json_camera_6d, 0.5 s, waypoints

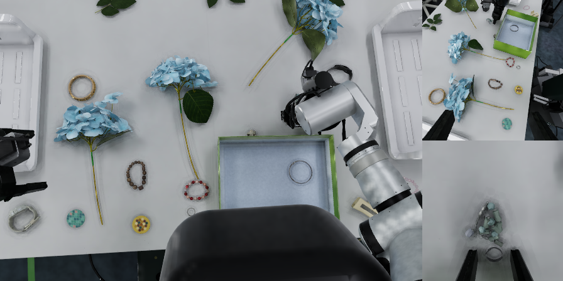R 230 -57 1066, -1 1 100, 100 -7 1, 39. L -313 35 737, 67 -5 74, 33 91 -24, 88. Camera 1055, 0 -18 -98
{"right": {"position": [0.230, -0.057, 1.066], "rotation": [-0.069, -0.998, 0.010, 0.998, -0.069, 0.014], "gripper": 0.039}, "left": {"position": [-0.313, 0.035, 0.737], "rotation": [0.664, -0.407, -0.627, 0.330, 0.912, -0.243], "gripper": 0.088}}

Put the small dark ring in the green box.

{"right": {"position": [0.229, -0.057, 1.070], "rotation": [-0.064, -0.998, 0.010, 0.998, -0.064, 0.018], "gripper": 0.037}, "left": {"position": [-0.313, 0.035, 0.737], "rotation": [0.664, -0.407, -0.627, 0.330, 0.912, -0.243], "gripper": 0.088}}
